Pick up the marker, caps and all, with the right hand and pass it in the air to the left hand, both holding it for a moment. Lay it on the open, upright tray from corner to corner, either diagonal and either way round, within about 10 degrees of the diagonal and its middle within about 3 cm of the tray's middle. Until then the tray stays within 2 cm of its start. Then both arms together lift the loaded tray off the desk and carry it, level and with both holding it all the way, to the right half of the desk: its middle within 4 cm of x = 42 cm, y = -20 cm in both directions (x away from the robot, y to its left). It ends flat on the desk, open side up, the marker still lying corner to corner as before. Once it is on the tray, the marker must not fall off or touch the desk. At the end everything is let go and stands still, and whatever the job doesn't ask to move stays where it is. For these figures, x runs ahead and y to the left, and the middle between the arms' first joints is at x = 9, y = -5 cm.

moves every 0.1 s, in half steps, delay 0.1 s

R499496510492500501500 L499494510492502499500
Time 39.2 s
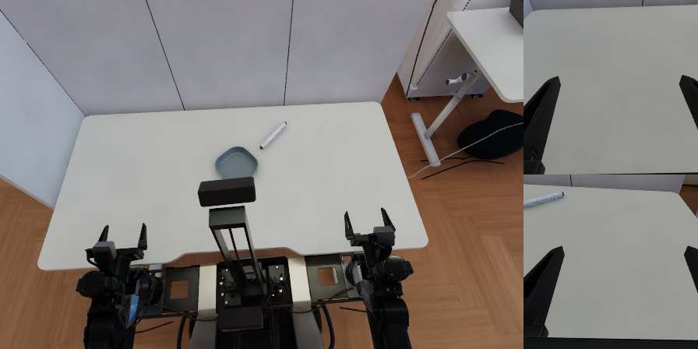C560 R570688331494503600600495506097 L403691321491507599600502509097

R498492522482500502500 L500490520484502497500
R498492544469502507500 L507486541475508492500
R497498562459504513500 L509484555471510490500
R496510576451506514500 L518488568467514487500
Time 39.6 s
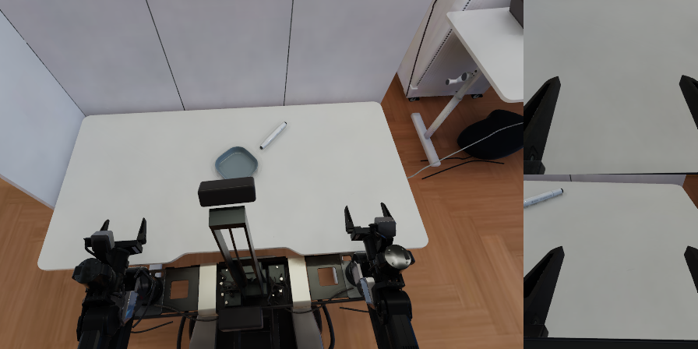C560 R570686336493512599600499507097 L403689326494518598600499506097

R499518586449510516500 L522490570469516483500
R495518562463506511500 L516496544481510490500
R481524565465502511494 L511498541483504491491
R476524572465502515494 L526494550481514486491
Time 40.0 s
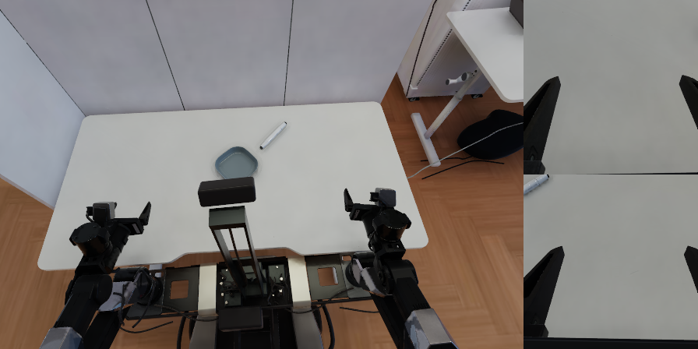C560 R571686347499532595600509499096 L406687337503534594600491500096

R479522560469500509500 L522498548483512489494
R483526563469508507494 L518500544483508489491
R478526568471512512494 L524500546483510487492
R470526568471506510500 L524500548483510489500
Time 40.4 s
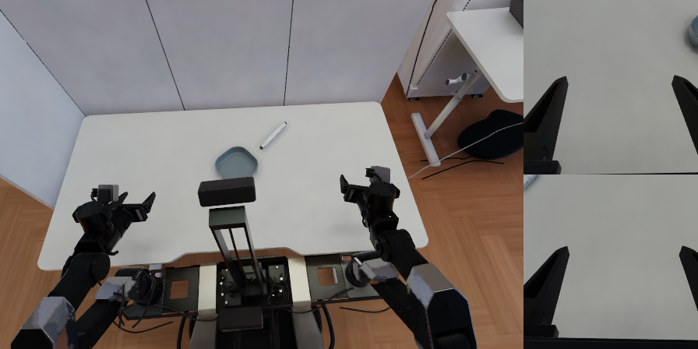C560 R568687358500546589598518491088 L411686345514543589598482493083

R468532566471508508495 L526502544483510489492
R468530570473512508495 L528500545483510489493
R460532573473512506500 L530500547481512488500
R472528548482506502500 L520502530487508491500
